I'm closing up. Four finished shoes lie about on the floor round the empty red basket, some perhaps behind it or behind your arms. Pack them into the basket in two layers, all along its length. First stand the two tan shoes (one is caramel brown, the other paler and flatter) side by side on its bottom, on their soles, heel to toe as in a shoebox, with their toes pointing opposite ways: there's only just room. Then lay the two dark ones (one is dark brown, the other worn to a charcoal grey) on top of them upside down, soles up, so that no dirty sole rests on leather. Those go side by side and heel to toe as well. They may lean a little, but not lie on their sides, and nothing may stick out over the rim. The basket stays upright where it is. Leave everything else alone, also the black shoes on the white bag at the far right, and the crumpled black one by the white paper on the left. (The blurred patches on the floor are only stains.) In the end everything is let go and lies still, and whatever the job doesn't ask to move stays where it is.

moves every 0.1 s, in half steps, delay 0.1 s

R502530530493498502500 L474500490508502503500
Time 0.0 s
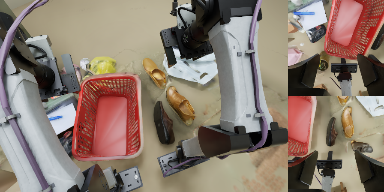C562 R532601337486587546595498533087 L439601306484587546595501531087

R501562560484496503500 L447500481518506504500
R502600586476496502500 L421506465521502508500
R502622599470494502500 L416500456526502512500
R499624600475492504500 L419496455528504517500
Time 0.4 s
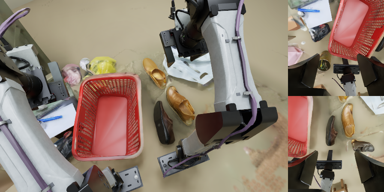C562 R533611345487592537595501531087 L429605300482587547593500537087

R501616603481492506500 L416498456527506519500
R501610607488490508493 L418504457525506518500
R502604611495490509493 L418508461522506516500
R500602615502490511486 L440506467518506515500
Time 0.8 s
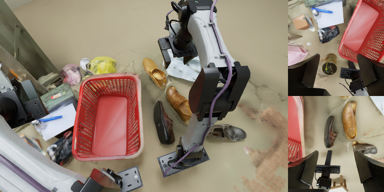C562 R534632360486597522594506532083 L414608288474582551590501544087

R500600615507490511490 L457502473512504513500
R498604614508490512484 L480494491511508510500
R500610615510488512489 L493488502510508508500
R501614613515488512483 L501486509511510506500
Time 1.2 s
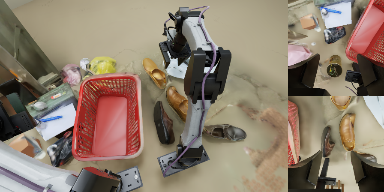C562 R535652375483597519593510534065 L407611283470580553589502546087

R502614611517488511489 L505486510509508505500
R497612612521488512487 L504488508509506505500
R492612614524486511492 L504488508507506505500
R491612605524486511495 L504488506507504505500
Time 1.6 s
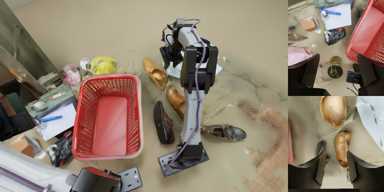C562 R536673390480595522592511538047 L407611283471579555590502544087

R491612599523488508500 L503488503505504504500
R493602583521490508500 L502492501
R495590571519492507500
R496568545512494507500
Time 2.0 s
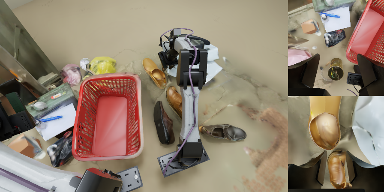C562 R535692401477593527590510542044 L407609284470576557590503543087

R496552528507494505500
R497526520504496506500
R496512516504496506500
R497504514504496506500
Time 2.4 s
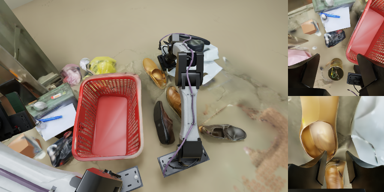C562 R535700404476593529590509543044 L407609284471576557590503542087

R497504509502496505500
R497504508502496505500
R497504508502496505500
R499506504
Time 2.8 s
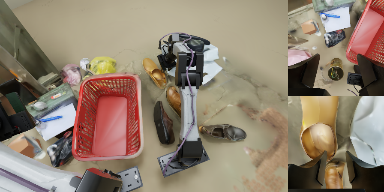C562 R534700405476592530590510543044 L407609284471576557590503542087

R499508502
R500506500
hold
hold
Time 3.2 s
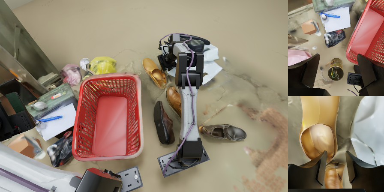C562 R534701406474592530589511544044 L407609284471576557590503542087

hold
hold
R492492499505496493500
R482486498510494489500
R484522498508496490500
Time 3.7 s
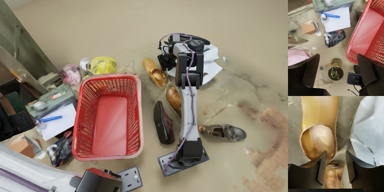C562 R534701406474591531589511545044 L407609284471576557590503542087

R489548502503498491500
R492540521507500492500
R498554516503502492500
R501554503499502491500
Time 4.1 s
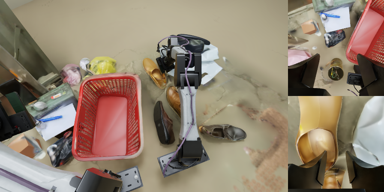C562 R533707407474591532588509546044 L407609284471576557590503542087

R503540499499502491500
R501518503501502492500
R500506506503502492500
R499504502501502492500
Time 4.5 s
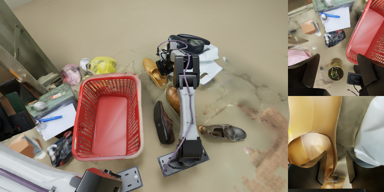C562 R533713406474591532588509546044 L407609284471576557590503542087

R500506500500502494500
R501506498498502493500
R501506498498502493500
R499506497498500493500
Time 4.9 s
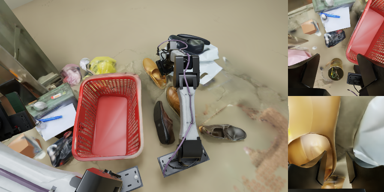C562 R533713407475591532588508546044 L407609284471576557590503542087

R497504497
R497502497
hold
R502502494
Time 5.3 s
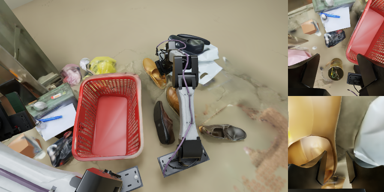C562 R533713407477592533588506547044 L407609284471576557590503542087

R502500494
R501500496
R502502494
R501500496
R501502496
R501502496
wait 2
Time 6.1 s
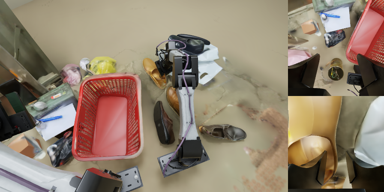C562 R532714407477592532588506547044 L407609284471576557590503542087

R503500499500502500460
R503502499500502500460
R502498501500502500474
R500496500502500501492
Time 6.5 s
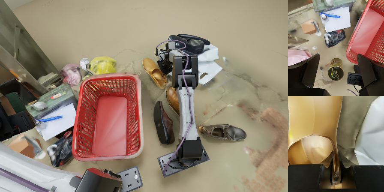C562 R532714407477592532588506547009 L407609284470576557590503543087

R501500498500500500492
R501502498500500500492
R500486487497500501492
R502468477494500500492
R501446468494500500493
R503424463494500500493
R502404477498500499493
R500386504508500501493
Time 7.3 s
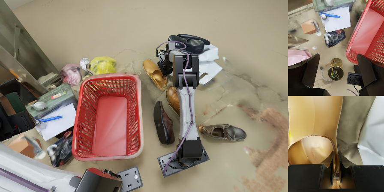C562 R533713402478594527588508546008 L407609284470576557590503543087

R496394522514500503493
R496404528518500504493
R494416528518500504493
R493424525516500504493
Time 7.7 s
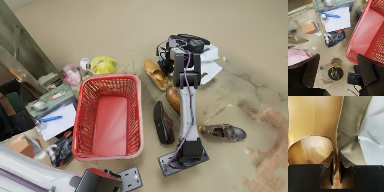C562 R533708400479594525589508546008 L407609284470576557590503543087

R494426523516500504493
R493426525516500504493
R494428528516500504493
R494440528516498504493
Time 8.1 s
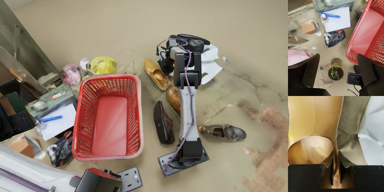C562 R534705400479594526589507546008 L407609284470576557590503543087

R494458521511498504493
R494482511505498504493
R494502504
R493508502
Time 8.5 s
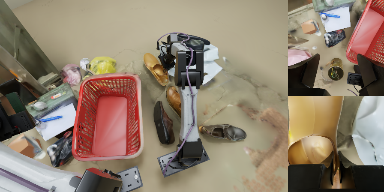C562 R533698403479592531589505546008 L407609284470576557590503543087

R495508502
R495508502
R497508501
R499508502
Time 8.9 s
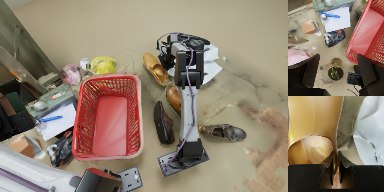C562 R533698403477592531588506546008 L407609284470576557590503543087

R499508502
R501508503
R501506503
R502508501
R501510498
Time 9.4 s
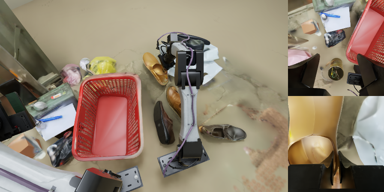C562 R533697404477592532588506547008 L407609284470576557590503543087

R500512496
R500512496
R501510498
R501506498
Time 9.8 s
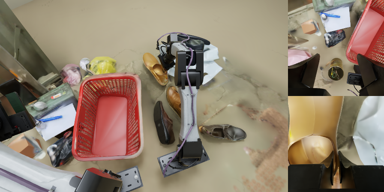C562 R533698404477592531588506546008 L407609284470576557590503543087

hold
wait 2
R494462487495508502493
R487428472486516503493
R475382452481526506493
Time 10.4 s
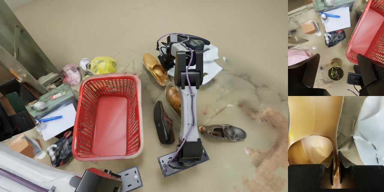C562 R533699403477593530589507546008 L407609284470576557590503543087

R466338443478532509493
R451310431480536508493
R440298425483538506493
R436322402480538503493
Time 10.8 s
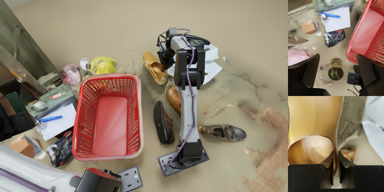C562 R528684396476594523593515534008 L407609284470576557590503543087

R437356383475538499493
R433386375479536494493
R430404372487534489493
R420418377499530487493
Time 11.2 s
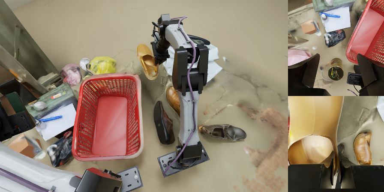C562 R515662384476595521596519521008 L407609284470576557590503543087

R414420387513528488493
R410432390524522487493
R412444393530520488493
R413466394533516491493
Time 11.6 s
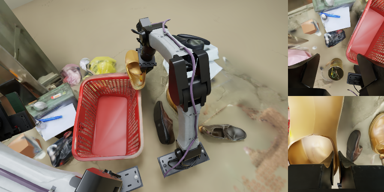C562 R497653363482596522597515517008 L407609284470576557590503543087

R415482396537514492493
R416500399537512497493
R414508404540512502493
R412518410539512510493
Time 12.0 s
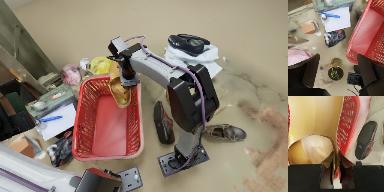C562 R480654340484594530597509524008 L407609284470576557590503543087

R410526414537514516493
R413556423527520514493
R414584432519524513493
R404598467510534514493
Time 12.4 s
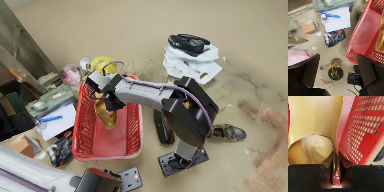C562 R465663319480591535595510529008 L407609284470576557590503543087

R398614494503540514493
R411620521502546511493
R415610539508546514493
R430594547514538514493
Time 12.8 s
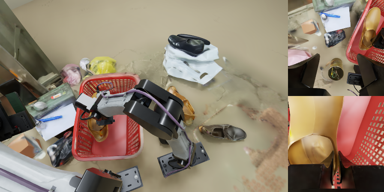C562 R453686311485594531598510517008 L407609284470576557590503543087

R445588544517530511493
R469580533517522506493
R474572529517516506493
R481562523518510504493
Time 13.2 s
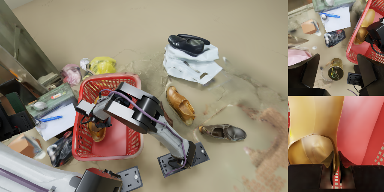C562 R448703314488594531599511506008 L407609284470576557590503543087

R486558520518508502493
R494544517517506500493
R498532516515506499493
R503516516513506499493
